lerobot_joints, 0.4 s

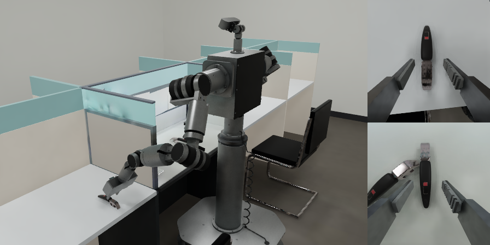R joints 140 -85 -10 74 21 -62 -97, 446 -169 61, 49 9 -86, 19 -98 0, 44. L joints 106 53 -80 -88 -32 31 -4, 292 634 56, 57 -5 -82, -8 -100 0, 45. Camera -761 1504 906, 55 -76 -34, -81 -59 0
{"right_j1.pos": 140.2, "right_j2.pos": -85.1, "right_j3.pos": -10.0, "right_j4.pos": 74.4, "right_j5.pos": 20.8, "right_j6.pos": -62.2, "right_j7.pos": -97.2, "right_grip.pos": 56, "left_j1.pos": 106.4, "left_j2.pos": 53.4, "left_j3.pos": -80.4, "left_j4.pos": -87.9, "left_j5.pos": -32.0, "left_j6.pos": 31.1, "left_j7.pos": -4.3, "left_grip.pos": 58}

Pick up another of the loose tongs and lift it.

{"right_j1.pos": 139.6, "right_j2.pos": -87.1, "right_j3.pos": -11.7, "right_j4.pos": 67.1, "right_j5.pos": 21.4, "right_j6.pos": -56.5, "right_j7.pos": -98.1, "right_grip.pos": 56, "left_j1.pos": 106.4, "left_j2.pos": 53.4, "left_j3.pos": -80.4, "left_j4.pos": -87.9, "left_j5.pos": -32.0, "left_j6.pos": 31.1, "left_j7.pos": -4.3, "left_grip.pos": 59}
